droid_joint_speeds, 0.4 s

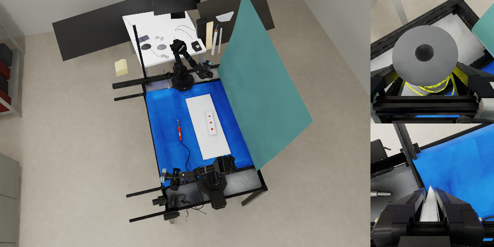R joints 83 -16 50 -11 36 21, -291 -411 92, -34 16 -93, 35 94 4, 14. L joints 44 -17 61 52 69 -132, 217 461 100, 42 61 -67, 83 -56 1, 55. Camera -306 -850 1864, 11 44 -89, 97 -24 0

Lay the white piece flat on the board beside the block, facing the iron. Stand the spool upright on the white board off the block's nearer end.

[-1.05, -0.13, -0.01, 0.07, 0.09, -0.13, 1.00, -0.61, 0.16, -0.19, 0.29, -0.38, 0.33, 0.76]
